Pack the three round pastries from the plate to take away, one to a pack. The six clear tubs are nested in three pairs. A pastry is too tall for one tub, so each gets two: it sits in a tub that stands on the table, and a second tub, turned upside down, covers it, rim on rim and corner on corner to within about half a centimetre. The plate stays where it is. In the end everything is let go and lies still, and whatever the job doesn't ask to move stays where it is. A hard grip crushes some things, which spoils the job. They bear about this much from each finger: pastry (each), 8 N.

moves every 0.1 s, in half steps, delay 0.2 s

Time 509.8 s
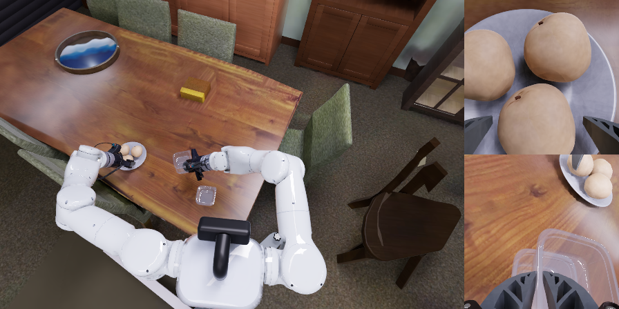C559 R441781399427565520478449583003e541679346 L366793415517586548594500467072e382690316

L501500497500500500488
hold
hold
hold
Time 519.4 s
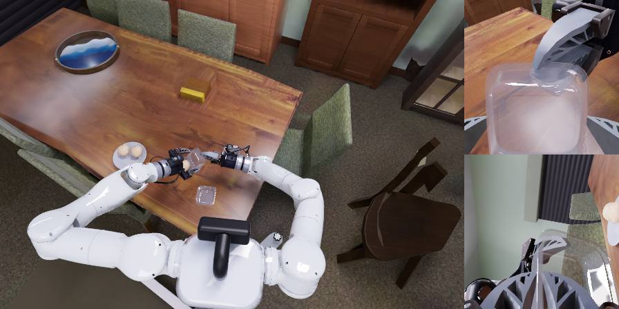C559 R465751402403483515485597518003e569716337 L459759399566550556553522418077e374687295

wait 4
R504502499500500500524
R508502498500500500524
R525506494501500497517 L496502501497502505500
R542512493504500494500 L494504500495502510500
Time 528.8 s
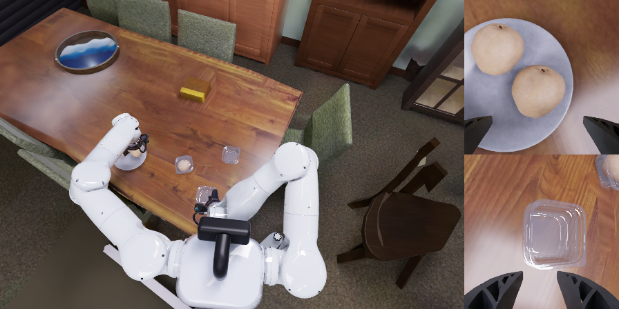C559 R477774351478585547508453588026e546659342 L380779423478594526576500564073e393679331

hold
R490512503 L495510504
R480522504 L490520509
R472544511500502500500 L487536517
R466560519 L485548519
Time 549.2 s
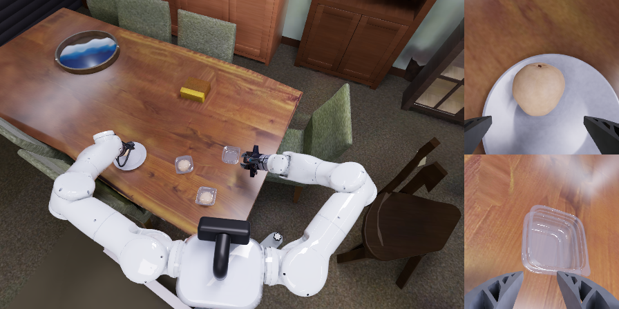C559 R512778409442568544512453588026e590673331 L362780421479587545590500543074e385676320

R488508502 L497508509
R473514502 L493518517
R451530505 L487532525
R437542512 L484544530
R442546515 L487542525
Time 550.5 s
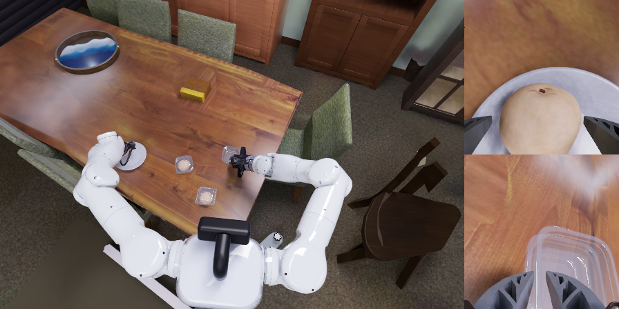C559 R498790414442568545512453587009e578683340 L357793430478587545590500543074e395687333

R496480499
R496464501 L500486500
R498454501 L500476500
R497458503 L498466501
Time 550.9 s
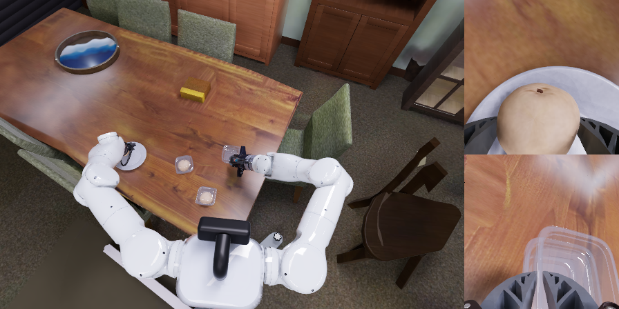C559 R498788414442568545512453588003e579681339 L358793430478587545590500543055e394687333

R497472503 L497464499
R497488499 L498472501
R498494501 L497486499
L497498497
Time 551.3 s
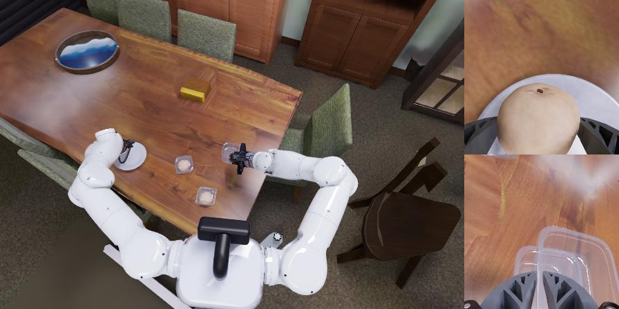C559 R498781414442568545512453587003e580677338 L358787430479586545590500543055e393683331

hold
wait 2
R501494497492502507498 L516492497498508501500
R504490492485504511498 L532484496500514500500
R510478486470512524498 L576470495502526499500
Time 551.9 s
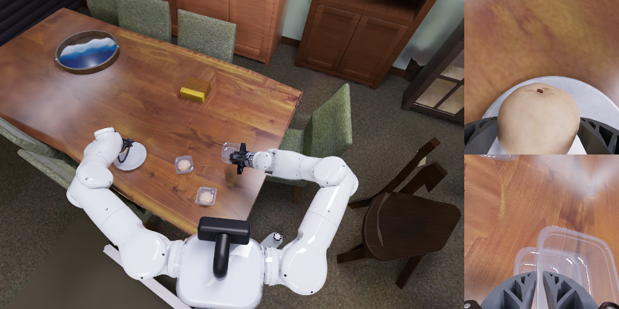C559 R498781414441568544513454588003e581677338 L358786430479587545591500542055e392681330

R512468477455516536498 L608462489500536500500
R519464475450518539498 L630462488499540498500
R522464472448520540498 L634466486501538497500
R525466467446520541498 L637474483501536497500
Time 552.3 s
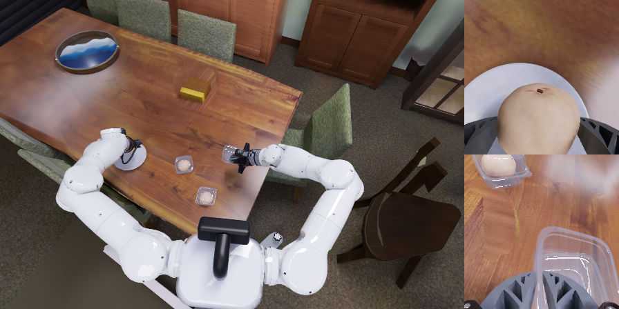C559 R499776409431566531526482595003e586679335 L374780428488587548597501523055e389675325

R524466465448520540498 L640476484500536500500
R526468462446520541498 L640482484500534500500
R526468458446520541498 L642484486500534500500e506492506
R529470459445520539498 L644486485502534499500e513494513
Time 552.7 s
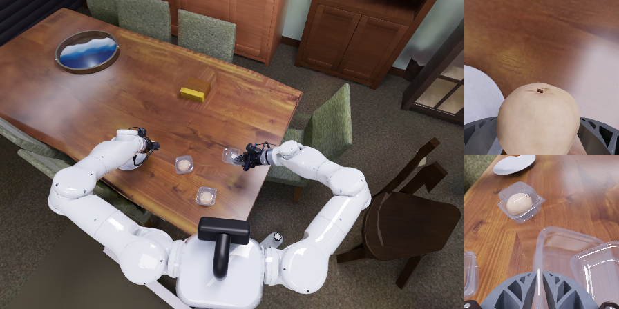C559 R503768402417553518537529588003e593683330 L401775425501587550600501498055e387670322

R526472458446518541498 L645488487501534497500
R524474459446518541498 L644494483500534500500
R526478458443520539498 L644496485500534500500
R523476459444520541498 L646500483500536500500
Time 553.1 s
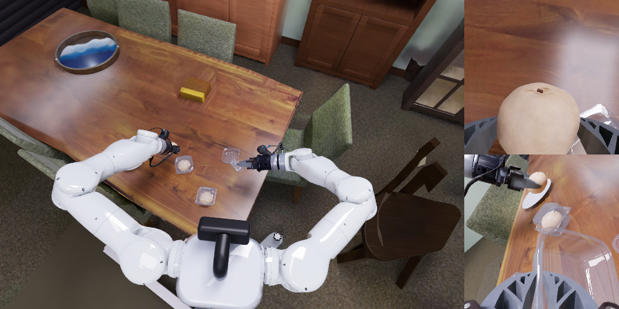C559 R507760393406532513533570563003e599688324 L429773422513586549597500475055e391668325

R521476460444518541498 L646502483500538500500
R519480462446518541498 L647504480500538500500
R517482467447518538498 L645506481500540500500
R512494471459512528498 L641508482500542500500
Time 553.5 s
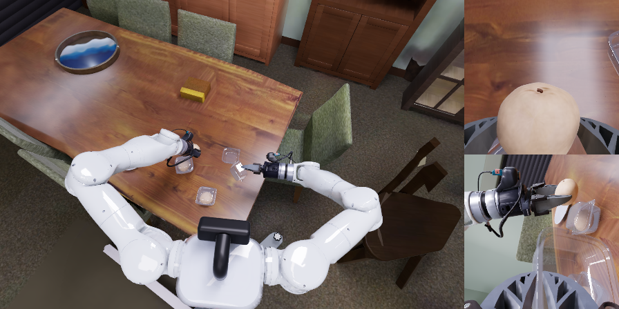C559 R511754387402512517517594530003e603692319 L454773419523586545589500455055e398666332

R506496479473508519498 L634510484500544500500
R503500491487504511498 L601510488500534500500e548514533
R500504494 L569508493500524500500e533516523
R499504498 L532504496500512500500
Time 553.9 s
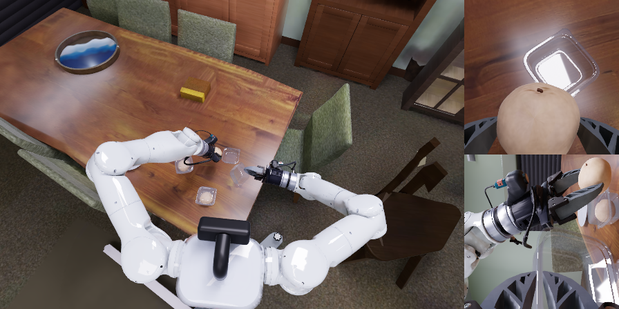C559 R514751383403497526497600501003e606695314 L484774415536587535570500429055e411666342

R499504496 L512500498
R499504496
R499502496
hold
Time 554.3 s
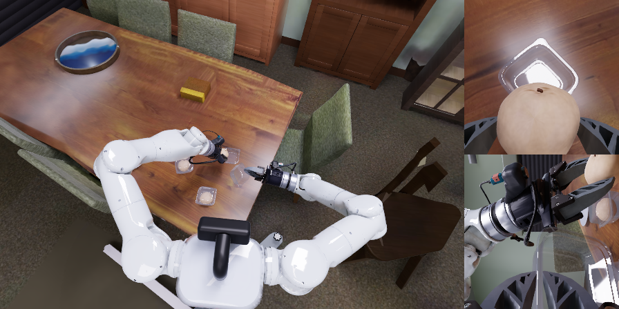C559 R514751382403496526496600500003e606696314 L490775415538587532564500424055e414668344

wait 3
L514506510
L526514521
L543532535
L553548546
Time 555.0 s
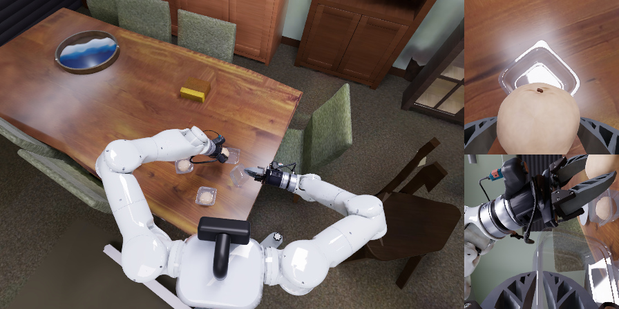C559 R514751382403496526496600499003e606696314 L491776416538587533564500423055e417669345

L543556535
L528556521
L511548507
L504540501
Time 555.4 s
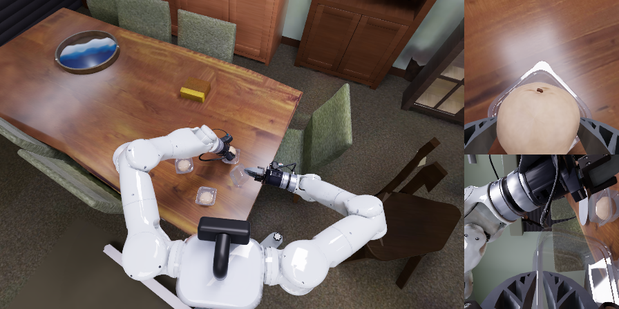C559 R514751382403496526496600499003e606696314 L499785424538586533564500423055e427676350

L500530500
L497524499
L498514501
L497508499
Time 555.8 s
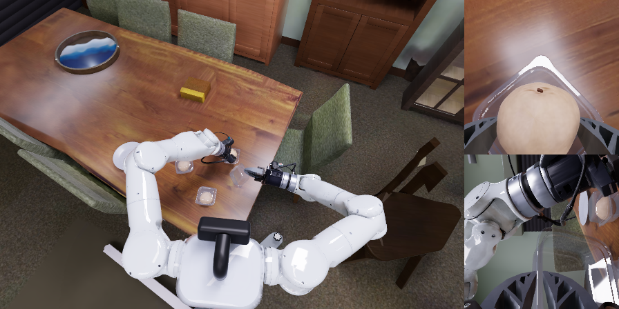C559 R514751382403496526496600499003e606696314 L501791424538586532564500423055e430681352

L498502501500500500511
L498502501500500500511
L497492499500498500507
L497482499
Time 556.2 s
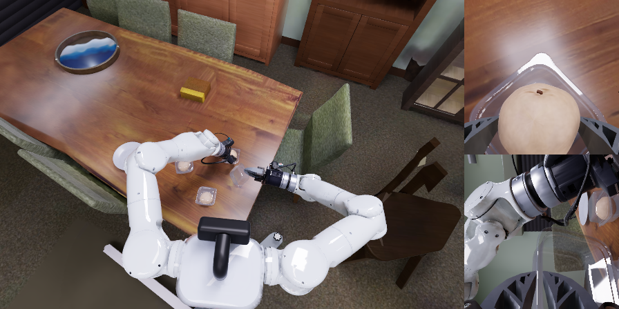C559 R514751382403496526496600499003e606696314 L501793424538586532564500423062e430682352

L491456492503502495500
L485438486507504489500
L462430460515506476517
L442430437523510465517
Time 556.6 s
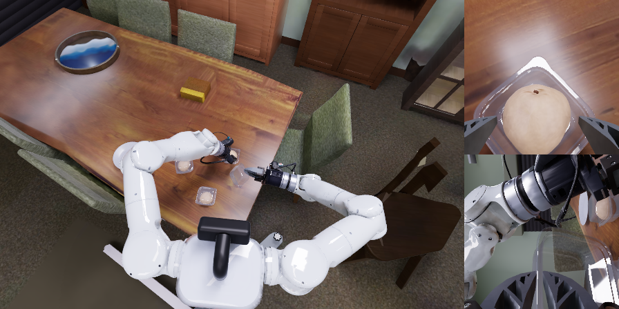C559 R514751382403496526496600499003e606696314 L500787423541585533563500423065e425679350

L421436412523510461509
L423434403524510457500
R490500516 L433436397525512452500e364542369
R481500531 L445438400528514449500e391556371
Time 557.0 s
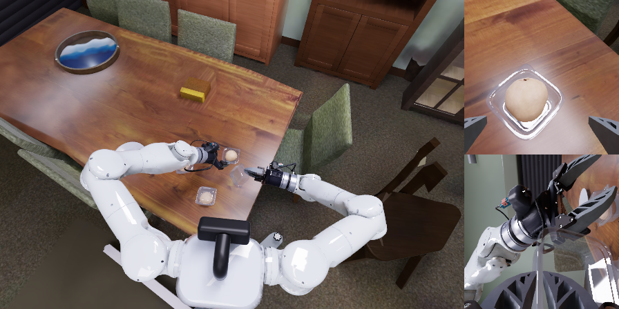C559 R514751382403496526496600499003e606696314 L490772410563565542556499417082e401675336

R459500563 L475452422526512450500
R446502587 L501468443525510454500
R451500570 L513486469516508472500
R467500546 L510502486506504487500
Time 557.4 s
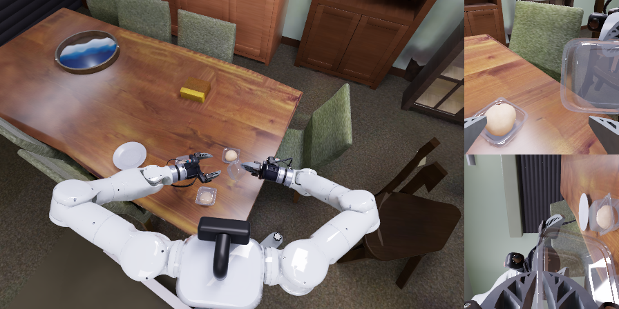C559 R509751391403496526496600499003e602697319 L484759393585528544546499411082e382683317

R486502521 L508496499504502494500
R494500508
hold
hold
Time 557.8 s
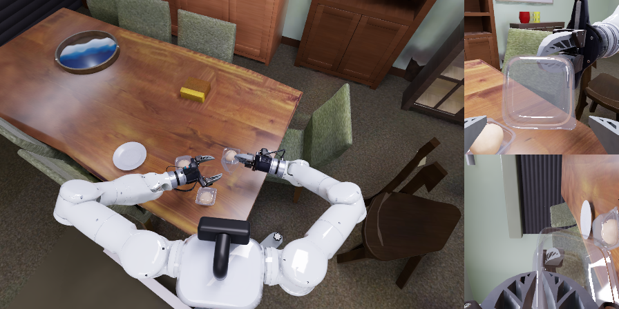C559 R504751399403496525496600499003e595699326 L486758390589517542543500410082e383686319

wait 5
L512500505
L521500508
L536502514
L542506520
L542506518
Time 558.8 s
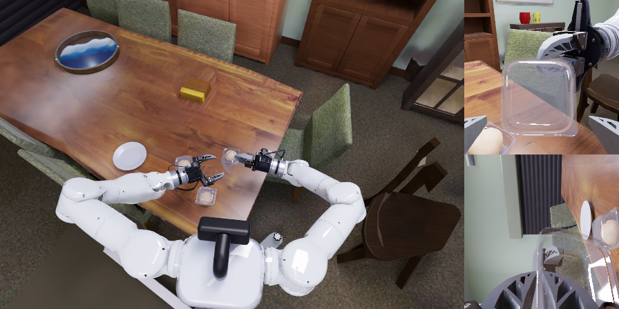C559 R504751399403496526496600499003e595700326 L489758391589517543543500410082e385686322

L536506514
L526506509
L519504507
L510504505
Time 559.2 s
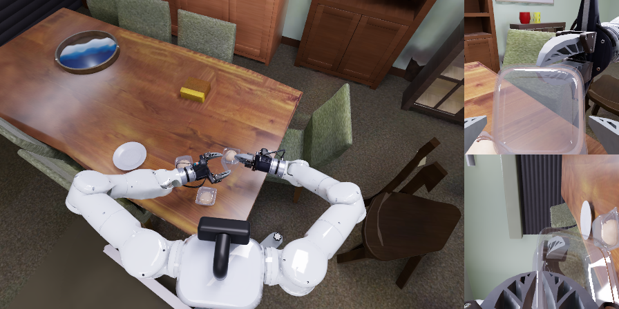C559 R504751399403496526496600499003e595700326 L496759395589517543543500410082e390687328

L505502503
L501502502500500500489
L500500500500500500489
L500500500499500498493
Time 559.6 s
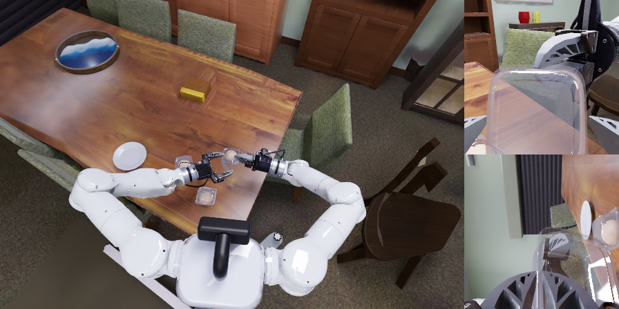C559 R504751399403496526496600499003e595700326 L498759395589517542543500410082e391688329

L500500500499500498493
L500500500500500500493
hold
hold
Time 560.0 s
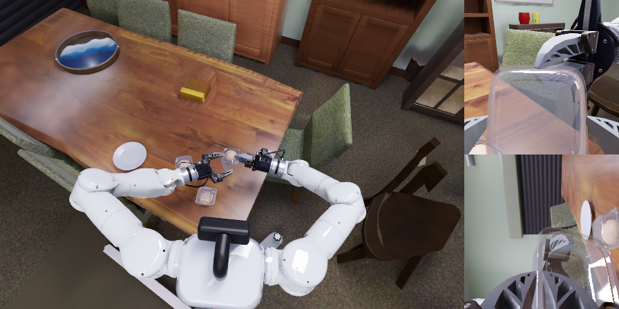C559 R504751399403496526496600499003e595700326 L498759395589517542543500410078e391688330

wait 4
R504500499500500500524
R510500497500500500524
R527502493500500500517 L498502501497496503490
R544504488 L499504503493494504490
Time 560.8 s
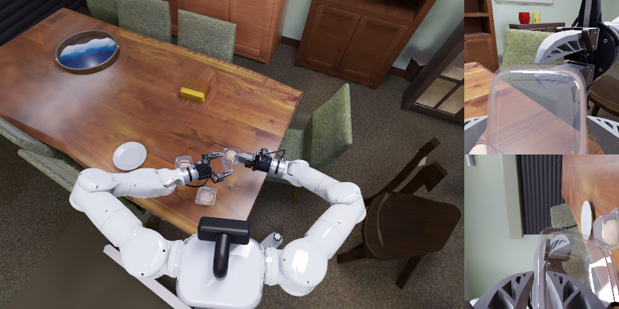C559 R504751399403496526496600499017e595700326 L498759395589517542543500410078e391688329

R569506486 L496508508479480513490
R584506486 L492516515467466523504
R607506487499502498540 L499514517462462527500
R623506484499502498540 L502520520460460527490
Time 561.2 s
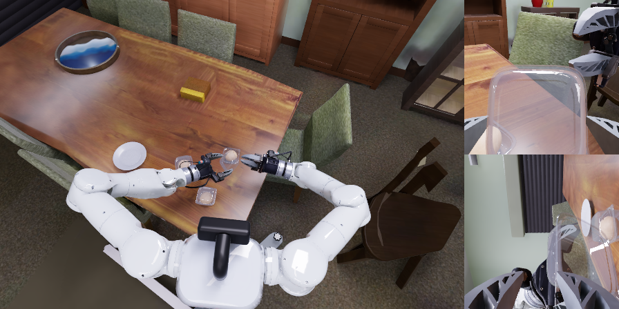C559 R513751396403495525495600499026e598699323 L497763397582530550553494416077e391685329

R610510488499502496540 L512520525459458530490
R585510490499502496524 L519524526459460530504
R542506495499502498512 L524522530459460530500
R518508498 L521526533459460530490
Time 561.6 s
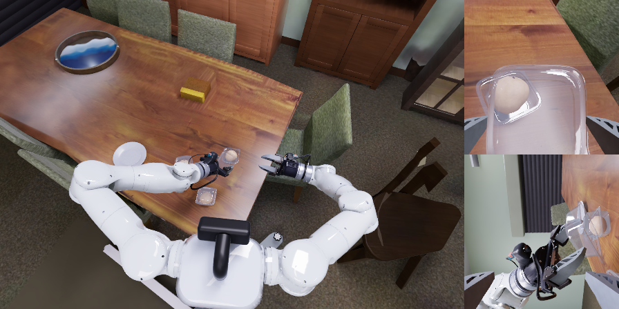C559 R534751393403496525495600499076e602699318 L494770402553562557580486441077e396678333

R504504499 L525520532461460529490
R504504499 L522522529459460530504
R504504499 L519514521467470523500
R502504499 L516508518478478517500
